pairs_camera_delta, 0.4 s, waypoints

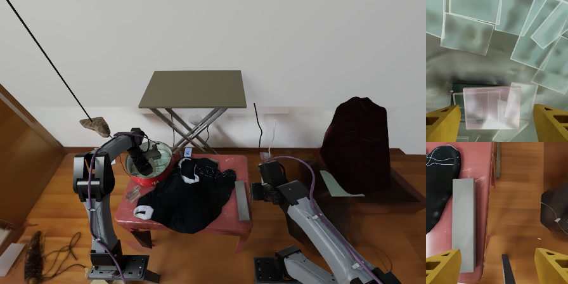R 202 196 729, 1 21 98, 100 -4 0, 61. L -350 138 953, 9 64 76, 58 59 -56, 60. Camera 830, -2 -66 -75

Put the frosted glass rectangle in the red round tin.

R: rotation rx=+0.1 ry=-0.1 rz=+0.0 grip=+1 | L: position x=-3 y=-53 z=-58 rotation rx=+1.8 ry=+1.3 rz=-0.9 grip=-1
